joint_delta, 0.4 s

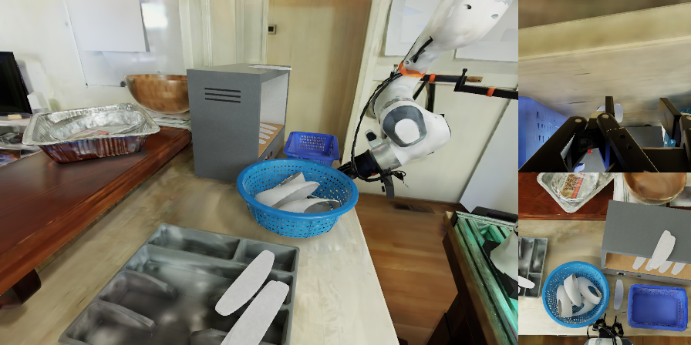R joints -8 13 -11 -149 146 144 -162, 477 -126 20, 76 5 -64, -5 100 3, 43. Camera 403 608 401, 35 -83 -44, -92 -40 4

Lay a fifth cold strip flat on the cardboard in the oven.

R517502483502526490472499
